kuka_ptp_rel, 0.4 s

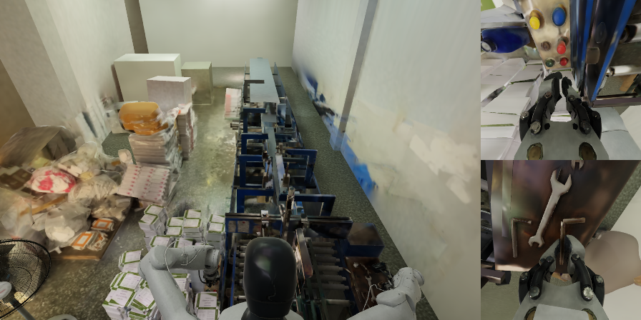R joints -155 24 110 -39 8 -49 23, 399 -696 285, 34 6 -94, 32 -95 5, 7. L joints 146 52 -127 -103 -47 30 -38, 401 234 306, 6 -1 -100, -11 -99 0, 0. Camera -373 61 1634, 83 2 -55, 3 -100 0

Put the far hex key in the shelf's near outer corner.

R: PTP_REL {A1 0.23, A2 -0.02, A3 -0.32, A4 -0.08, A5 -0.01, A6 -0.02, A7 -0.08}
R: GRIP(0.0)
